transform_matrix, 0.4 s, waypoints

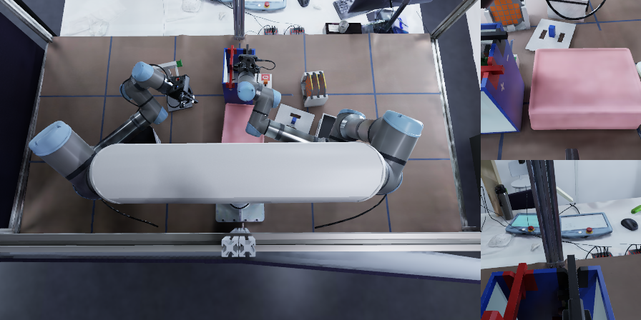R 651 -47 275, 81 -4 -59, -9 -99 -6, 14. L 434 205 302, -6 -57 -82, -99 11 0, 0. Camera -141 -15 1607, 21 1 -98, -1 -100 -1
right matrix: 0.586 -0.087 0.806 0.651 -0.099 -0.994 -0.036 -0.047 0.804 -0.059 -0.591 0.275; gripper: 0.014
left matrix: -0.085 -0.994 -0.065 0.434 -0.814 0.106 -0.571 0.205 0.574 0.004 -0.819 0.302; gripper: 0.000

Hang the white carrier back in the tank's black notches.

right matrix: 0.588 -0.089 0.804 0.649 -0.097 -0.995 -0.039 -0.047 0.803 -0.055 -0.594 0.268; gripper: 0.000
left matrix: -0.083 -0.994 -0.064 0.434 -0.815 0.105 -0.570 0.205 0.574 0.004 -0.819 0.302
